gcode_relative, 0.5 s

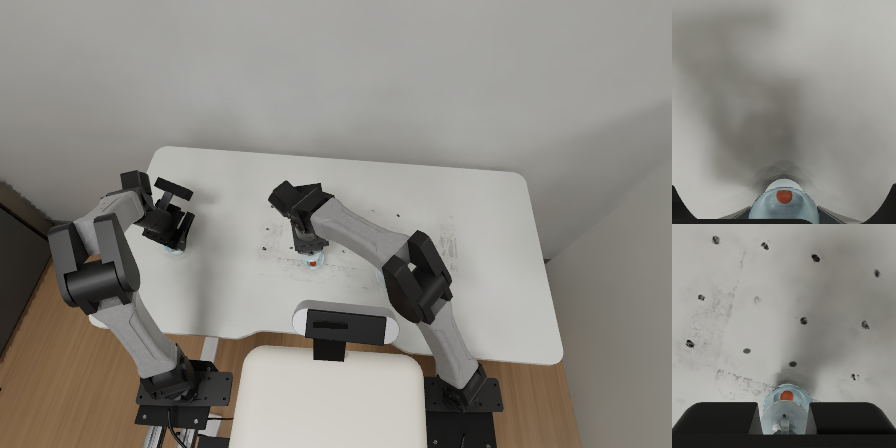R 317 37 91, 32 5 -95, 19 -98 2, 5. L 355 411 40, 29 -14 -95, -39 -92 2, 53. Camera -95 -11 954, 50 -1 -87, 2 -100 3

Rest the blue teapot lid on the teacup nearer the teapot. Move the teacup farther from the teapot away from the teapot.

T1 G91 G1 X-0.7 Y-1.5 Z-11.5 A0.0 B0.0 C0.0 S0.0
T2 G91 G1 X0.8 Y0.5 Z0.5 A0.0 B0.0 C0.0 S42.3
